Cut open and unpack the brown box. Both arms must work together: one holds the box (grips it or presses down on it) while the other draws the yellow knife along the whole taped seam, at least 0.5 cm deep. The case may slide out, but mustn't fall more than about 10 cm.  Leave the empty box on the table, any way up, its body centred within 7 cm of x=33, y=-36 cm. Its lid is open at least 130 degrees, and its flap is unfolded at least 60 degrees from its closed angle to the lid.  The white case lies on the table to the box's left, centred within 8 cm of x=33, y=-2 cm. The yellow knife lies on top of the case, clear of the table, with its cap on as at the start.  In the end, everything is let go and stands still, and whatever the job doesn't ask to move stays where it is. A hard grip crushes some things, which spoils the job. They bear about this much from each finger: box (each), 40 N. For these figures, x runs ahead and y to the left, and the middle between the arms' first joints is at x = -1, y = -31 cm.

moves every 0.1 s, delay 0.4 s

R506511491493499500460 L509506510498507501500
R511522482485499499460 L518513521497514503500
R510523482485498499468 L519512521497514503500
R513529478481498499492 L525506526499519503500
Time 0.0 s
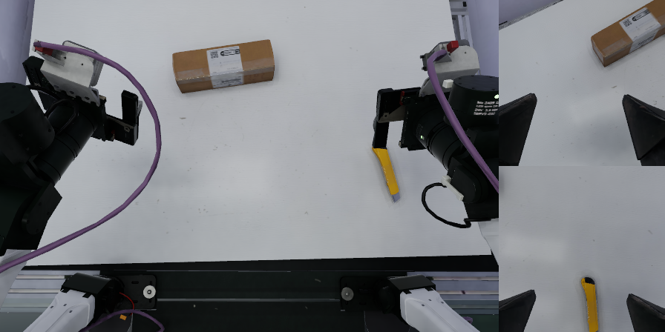C579 R568638302501571571599489510095 L441624309521542588594517470095

R513530476480496499495 L527496529502522502500
R511524479484496499500 L524488526504520501500
R511529477482496499500 L525495528503522501500
R511532475480495499500 L527501527501523502500
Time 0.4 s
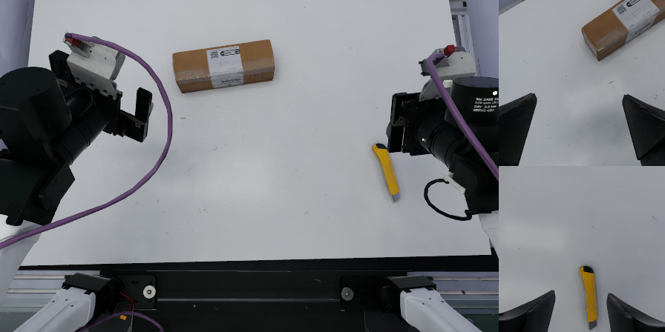C579 R570643299501578563599490510051 L444633312526550582591516461095

R509528479482496500500 L523496524502520501500
R510533477480496499500 L525502525501522502500
R509534477479495500500 L527506522499524502500
R507528480483496500500 L523501519500520501500
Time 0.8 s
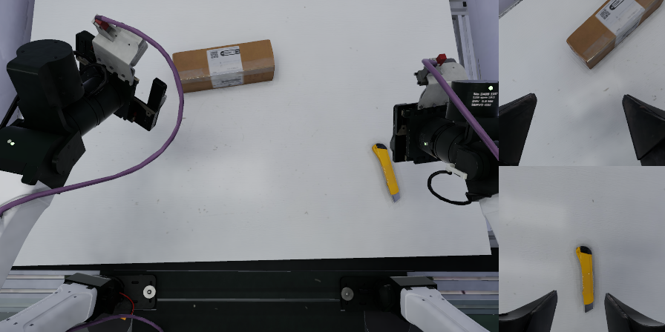C579 R574650293501587550599492513049 L451636320538553575583516446095

R508533480480496500500 L524507521499522501500
R508535480479496500500 L525511518498524502500
R506528483482496500500 L523504517499521501500
R505533484480496500500 L524510518498522501500
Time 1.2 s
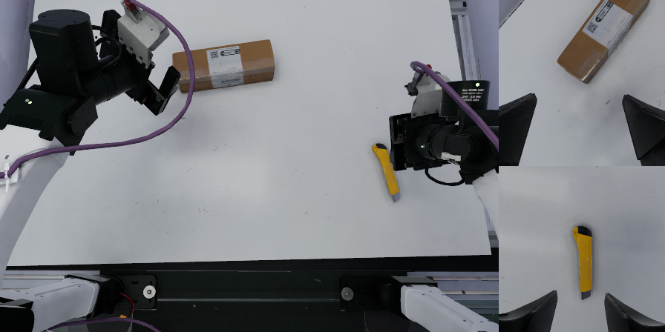C579 R577660288500594533598494516049 L457640329550556566571517432095

R504535485479496500500 L526514515496524502500
R503528488483497500500 L523508512498521501500
R503517491489498499500 L522513510497521501500
R503501495496498499500 L520516503495521501500
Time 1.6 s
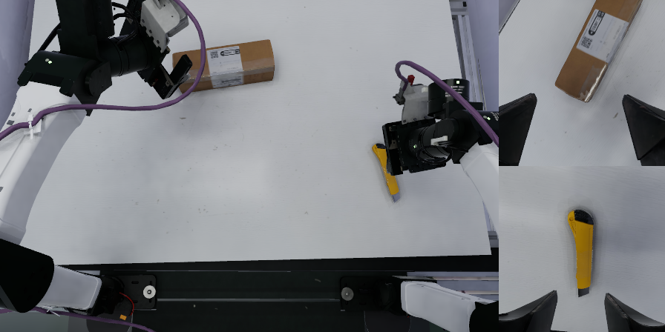C579 R579670285500599516598497519049 L463645336558560555559517421095

R503494497 L522512507496521500500
R502494497 L519508502497517499500
R502494497 L516511494496516499500
R502494497 L515508491496515498500
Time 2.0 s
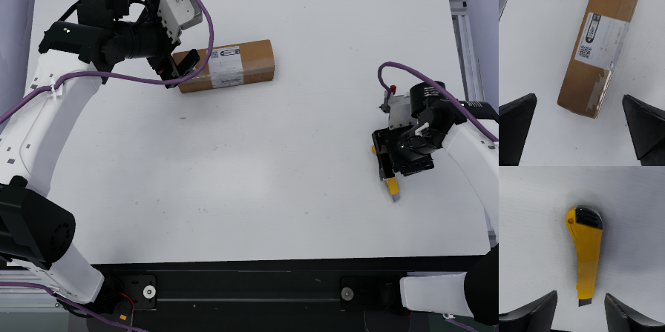C579 R579679282500600500598500521049 L467651343563564544545516412095

R502494497 L515504495498514497500
R502494498 L515505495498513497500
R502495500 L513506492497512498500
R502495502 L513504493497511497500
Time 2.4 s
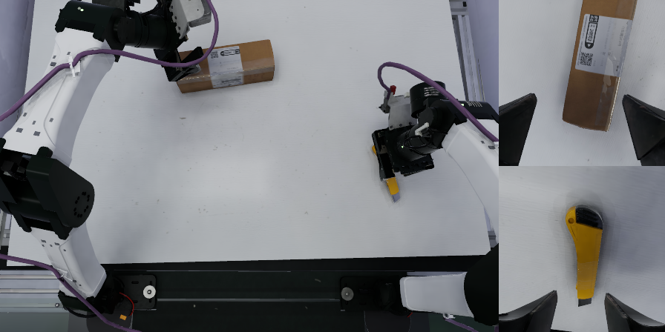C579 R579679282500600500598500522049 L469656347566567534534514407095

R501496503 L514503494497511497500
R501497503 L514503493497510497500
R500499502 L513502492497509497500
L512500490497508496500
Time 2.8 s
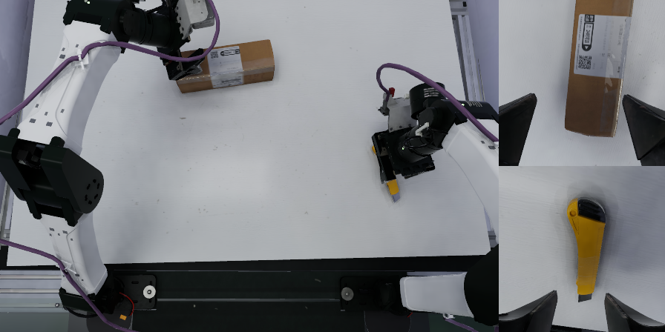C579 R580679281500600498597501523049 L470659348568568528526513404095

L512496491498507496500
L512494492499506495500
L512493492499505495500
L512494492499505495500
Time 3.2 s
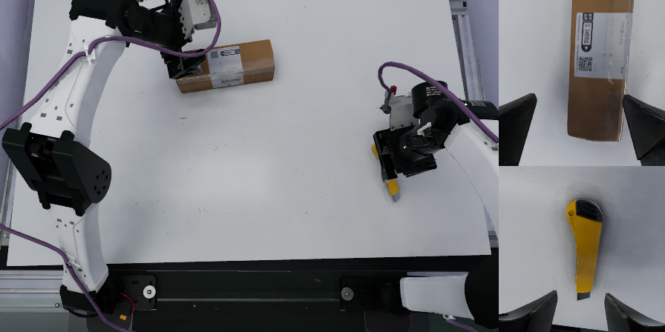C579 R580678282500600499597500523049 L471662349568569524522512403095

L511495493499504496500
L508496495499503497500
L504496497
L501497500
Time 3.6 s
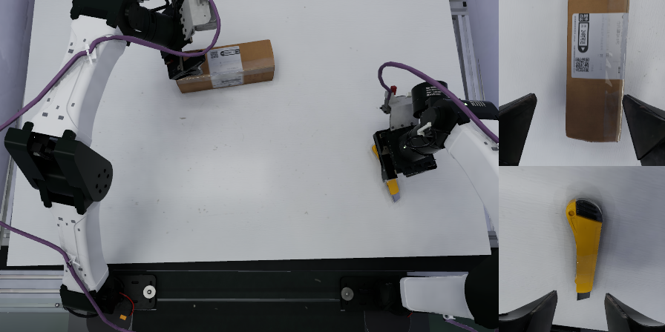C579 R580678282500600499597500523049 L472662348569569522520511403095

hold
L498501501
L498501502
L498502501
